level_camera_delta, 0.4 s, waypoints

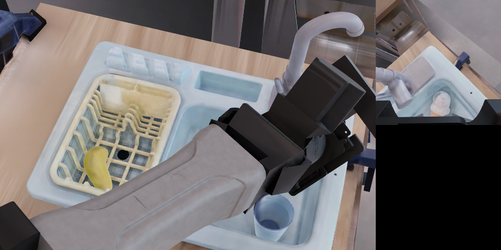R 129 643 353, 40 74 54, 55 28 -79, 45. Camera 748, 0 85 52, 100 0 0

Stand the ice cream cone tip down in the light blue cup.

R506548514500500499499
